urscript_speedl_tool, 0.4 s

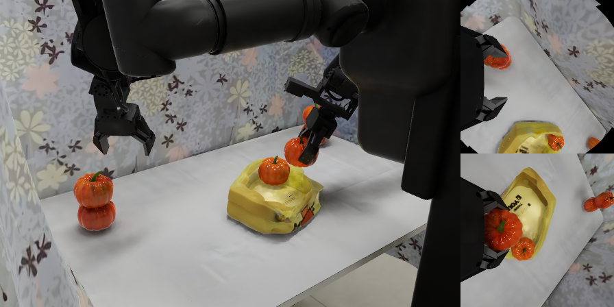R 179 480 1118, -47 88 0, 1 0 100, 79. L -231 420 992, 3 93 37, 100 0 -9, 89. Camera 592, 0 39 92, 100 0 0

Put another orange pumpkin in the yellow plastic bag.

speedl(in_tool([0.002, -0.002, 0.006, -0.01, 0.00, 0.00]), a=5) # right
rq_move(80) # right
speedl(in_tool([-0.093, -0.153, -0.037, 0.03, -0.04, -0.09]), a=5) # left
rq_move(40) # left
